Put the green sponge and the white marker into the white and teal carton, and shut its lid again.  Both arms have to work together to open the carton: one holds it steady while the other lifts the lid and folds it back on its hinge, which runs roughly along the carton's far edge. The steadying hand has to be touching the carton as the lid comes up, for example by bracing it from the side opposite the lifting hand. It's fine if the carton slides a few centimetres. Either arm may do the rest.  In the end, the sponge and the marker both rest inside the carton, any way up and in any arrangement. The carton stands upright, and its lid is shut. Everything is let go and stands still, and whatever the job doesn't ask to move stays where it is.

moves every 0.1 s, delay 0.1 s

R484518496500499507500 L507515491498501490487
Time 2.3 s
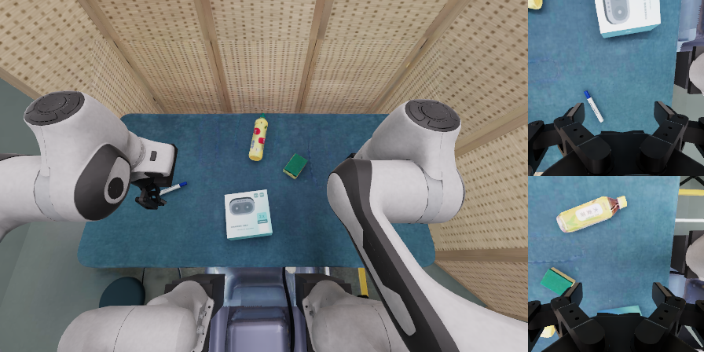C569 R562644293501600497500497400085e560556177 L435640294499600500499500400085e436556176

R468536493500497514500 L514530482496501479487
R455553490500496520500 L520544474495502470477
R450564487500495523500 L522552470494502466486
R449567485499495524500 L524555469495503465474
R449567485500495524500 L526555470495503465481
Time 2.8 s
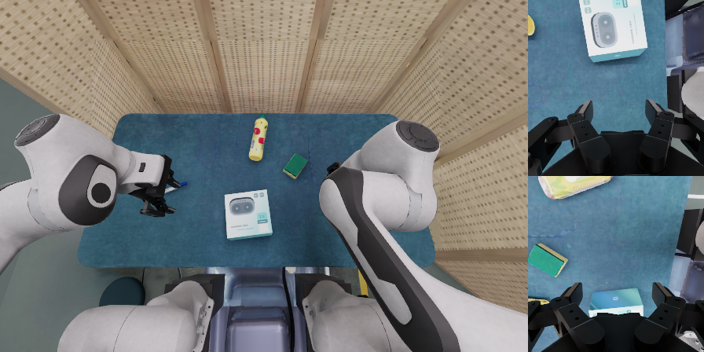C569 R549656291483598496503497400085e564554181 L439650287527596494498494400061e432556177

R450566486500495524500 L527555472495503465476
R450565487500495523500 L527554473495502465485
R452565488499495522500 L525555474495502466474
R454566489499496520500 L523556474494502466481
R464562494499497514500 L521557474494502467476
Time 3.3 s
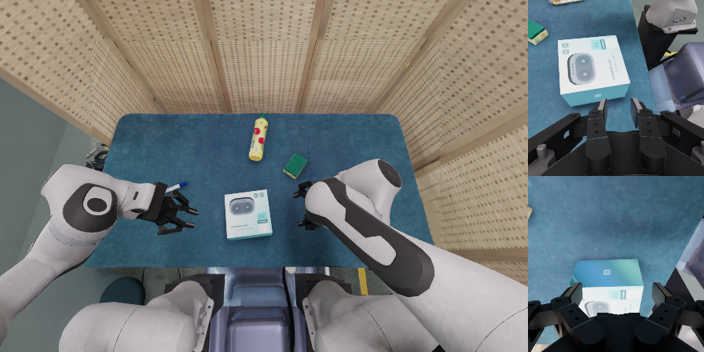C569 R527678285451587494510499401085e570550197 L449667276567573488492491401026e424553187

R474559499500497507500 L519559474493503467485
R484551506 L518559479493504473481
R487543512 L516561487493504479488
R494530513 L513559497494505489500
R499520511 L511558501494505495500
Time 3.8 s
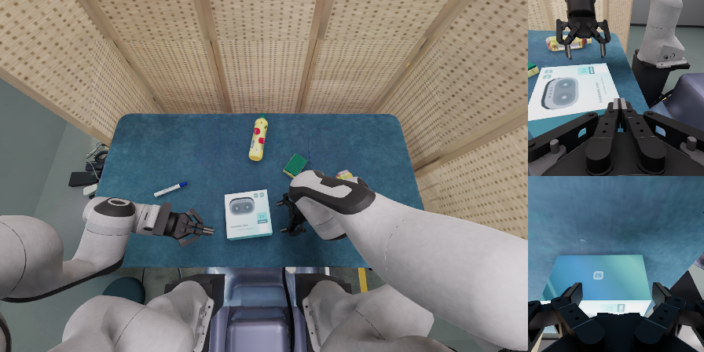C569 R516695283442581492512500401085e563549221 L460682269590541487489492401001e425550223

R502512509 L507544501495505498500
R502506506 L504527502497504498500
R502504504 L501513502499502498499
R502503503 L501505503
R502503502 L502501502
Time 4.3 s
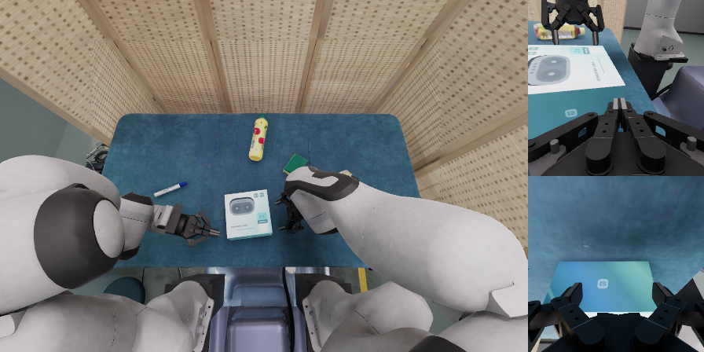C569 R516698285443582492513499401085e558550227 L461694269590540481485487402001e435558249

R502503502 L503500501
R502503502 L503500501
R502503502 L503500501
R502503502 L503500501
R502503502 L502501500
R501503501 L500502500
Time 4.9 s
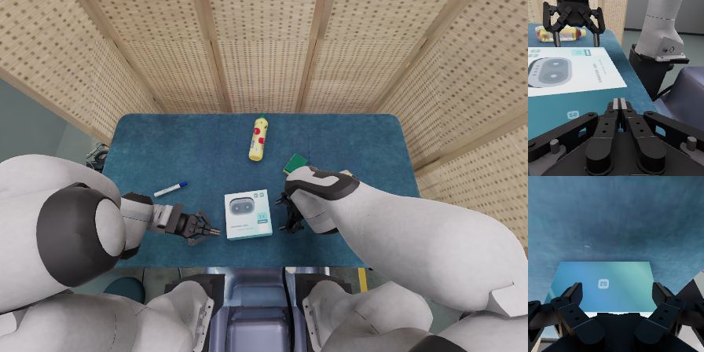C569 R516698285443582492513500401085e558550227 L462694269590538481485488402001e435558250

R501503501 L500503500
R500502501 L499503500
L500502500
hold
hold
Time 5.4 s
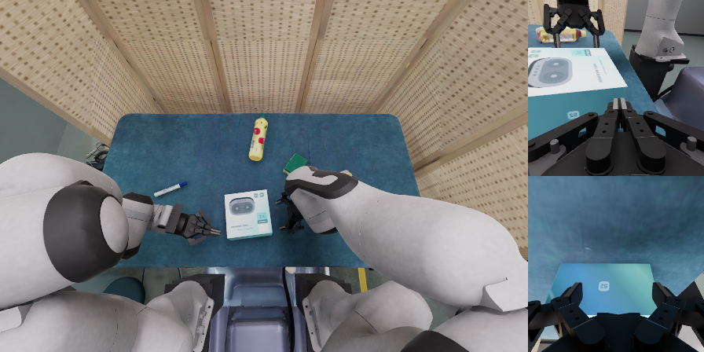C569 R516699285443582493513500401085e557550228 L462694269591538481485488402001e436558251

hold
hold
hold
hold
hold
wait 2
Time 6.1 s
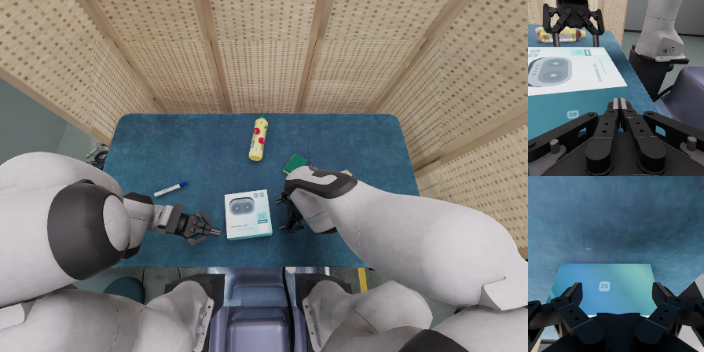C569 R516699286444582493513500401085e557550228 L462694269591538481485488402001e436559251

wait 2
R491499499 L507498501
R481498499 L514497503
R479498498 L517497503
R481499498 L517497502
R487500498 L514498500
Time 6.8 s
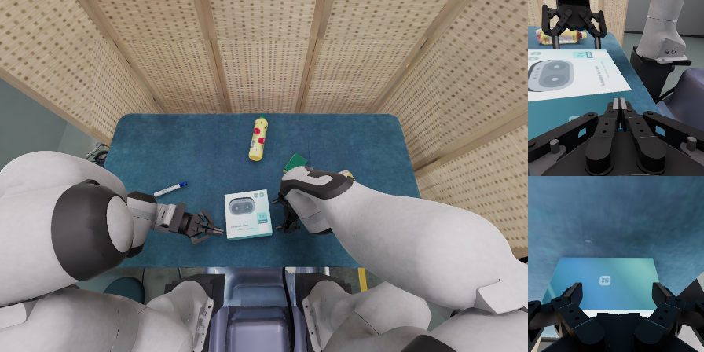C569 R512698285443582493513501401085e556550228 L465694270591537481484488402001e437559252

R493501499 L511498498
R493501499 L511498497
R491500498 L513498496
R490500498 L513498496
R490500497 L512498496
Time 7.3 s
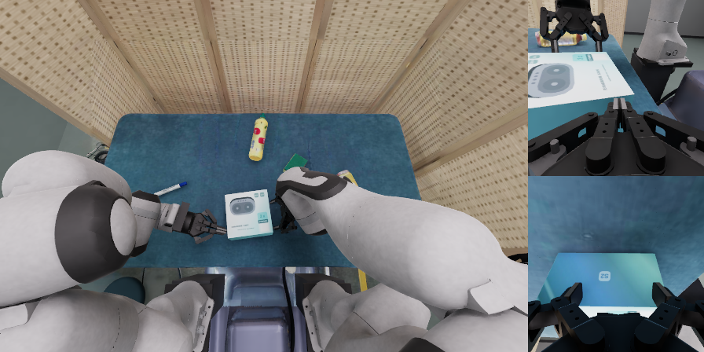C569 R511698285443582494513501401085e555550228 L467694271591536481484489402001e438559252

R489500497 L513494496
R488499497 L513489496
R488499497 L513485496
R488499497 L514480497
R487499496 L514476497499500500499
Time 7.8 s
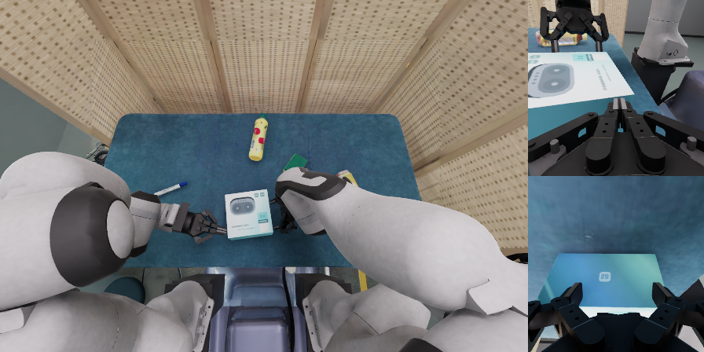C569 R511699286444583494513502401085e555550228 L467694271591537482485489402001e437558250

R486499496 L512474497499501499499
R485498495497500502500 L511478496
R484498494497499502500 L509478495499501498499
R483497494497499502500 L508479495
R483497494497499502500 L508479495499500497499
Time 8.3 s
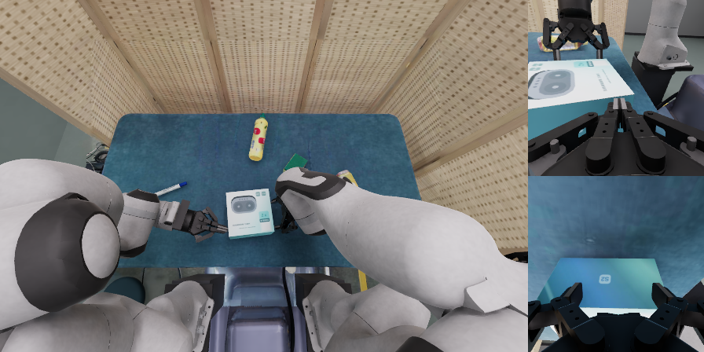C569 R512699286445583495512502401085e555550229 L469690272591536481484490402001e436556246

R483497494497499502500 L507477495499500496499
R483496494497499502500 L507476495499500495499
R483496494497499502500 L506476495499500495499
R483496494497499503500 L505479495498499496499
R483495494497499503500 L504483495
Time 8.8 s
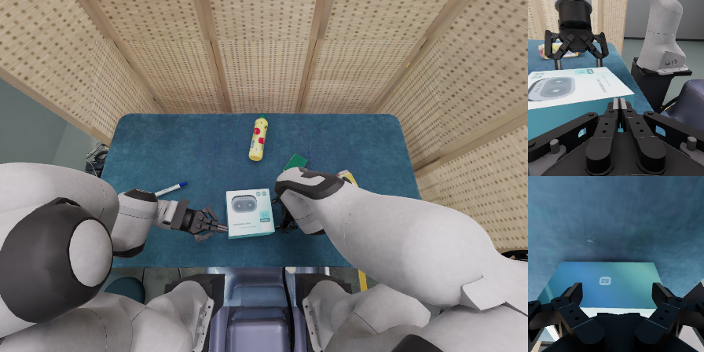C569 R512699286445583495512502401085e555550229 L470686272593533481483491402001e435555244

R483495494497499503500 L503486495
R483495494498499503500 L503487495
R484495494498499503500 L503488495
R484495494498499503500 L503488495
R484495494498499503500 L503488495
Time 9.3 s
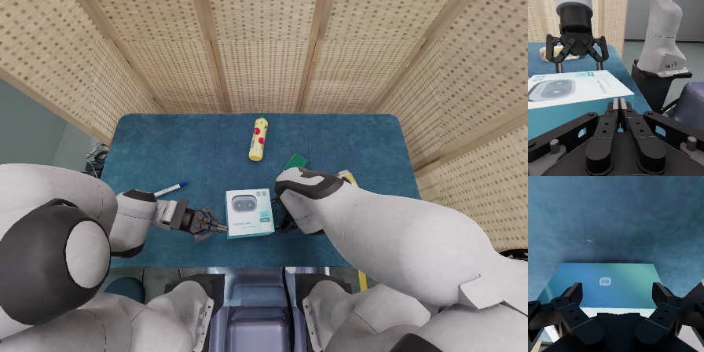C569 R511700286445583495512502401085e554550229 L470686272593532482483491402001e434555243

R484495494498499503500 L503488495
R484495494498499503500 L502493495
R484495494498499503500 L501500495
R485494495498499503500 L500508495
R485494495498499503500 L499514495
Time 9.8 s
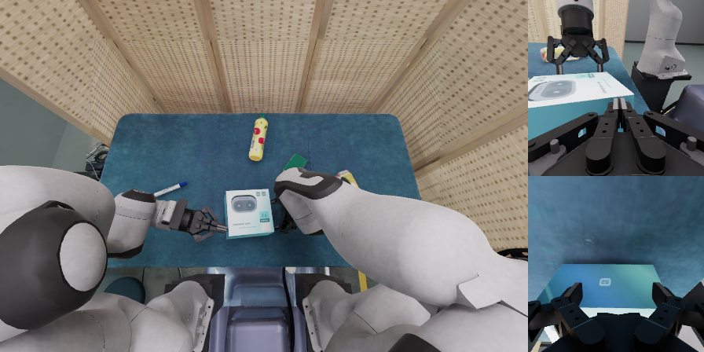C569 R511700286445583494512501401085e554550229 L470685271593531482484490402001e434555243

R486494496498499503500 L499519496
R487494496498499503500 L499524497
R493493497498500503500 L499527498
R499493498498500502500 L500530498
R500493498498500502500 L494525498500502503499
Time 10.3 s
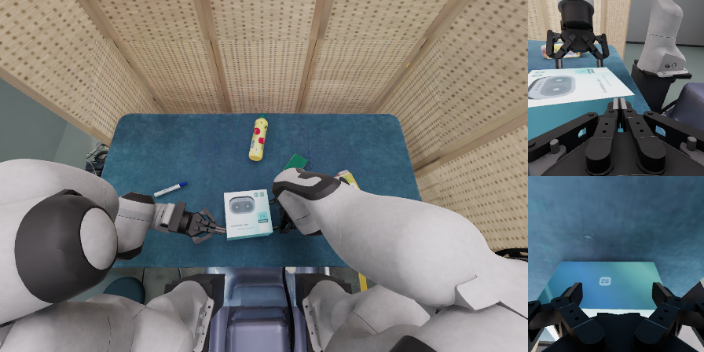C569 R510700286445583494513502401085e554550229 L468688270594531483486489402001e435556247

R500493498498500502500 L487519497500501506499
R500493498498500502500 L483508498501500507499
R500493498498500502500 L478501499501499508499
R501493497498500502500 L480499499501499507499
R501494498 L486498500501499505499
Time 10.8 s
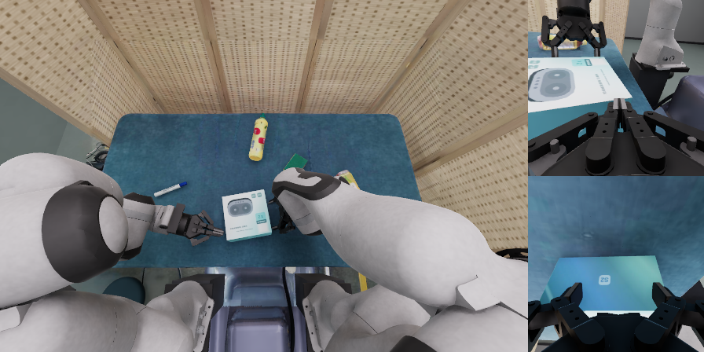C569 R510699286445583494514501401085e554550229 L464692269592534482485487402001e435558250

R502494498 L491500500501499504499
R502495498 L494502498501500504499
R502495498 L493504498501500504499
R502495498 L493505498501500504499
R502495498 L493505498501500504499
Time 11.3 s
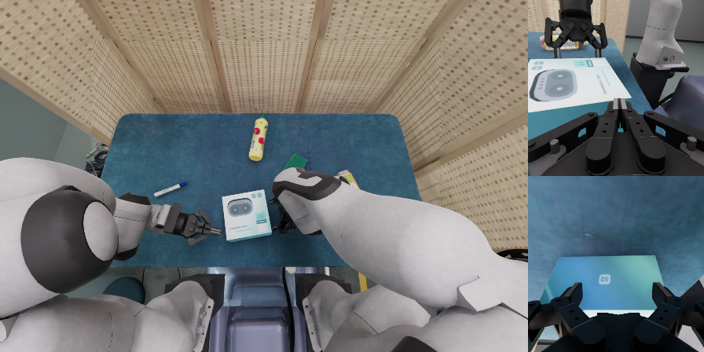C569 R510699286444583493514501401085e554550229 L463690269592534483486488402001e434557248

R502495498 L493505498501500504499
R502495498 L493505498501500504499
R502496498 L493505498501500504499
R501498498 L495503499501500503499
R501500496 L496501499
